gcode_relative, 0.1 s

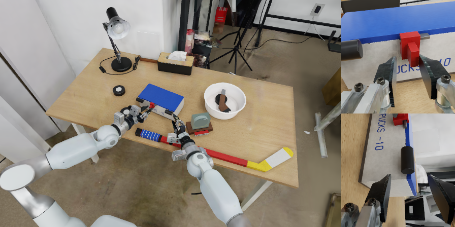R 630 -25 99, 80 58 -13, 19 -4 98, 45. L 680 129 75, 90 -33 -26, -35 -94 0, 25. Camera 30 -184 952, 58 17 -79, 28 -96 0

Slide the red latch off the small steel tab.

T1 G91 G1 X7.5 Y5.2 Z-0.8 A0.0 B0.0 C0.0 S44.2
T2 G91 G1 X-9.3 Y2.2 Z3.2 A0.0 B0.2 C0.0 S23.7
